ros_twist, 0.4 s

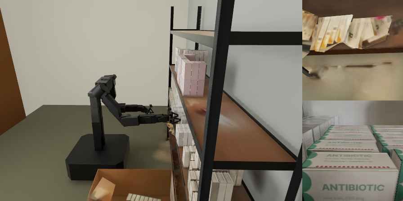R 841 -287 86, 100 5 1, 5 -100 0, 94. L 599 277 -138, 83 11 -55, 4 -99 -13, 99. Base. Camera 623 -1937 854, -2 94 -34, 100 2 0

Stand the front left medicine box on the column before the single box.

right_twist: {linear: {x: 0.001, y: 0.006, z: -0.003}, angular: {x: 0.00, y: 0.00, z: 0.03}}
right_gripper: {position: 0.080}
left_twist: {linear: {x: 0.000, y: 0.000, z: 0.000}, angular: {x: 0.00, y: 0.00, z: 0.00}}
left_gripper: {position: 0.099}
cmd_vel: {linear: {x: 0.000, y: 0.000}, angular: {z: 0.000}}
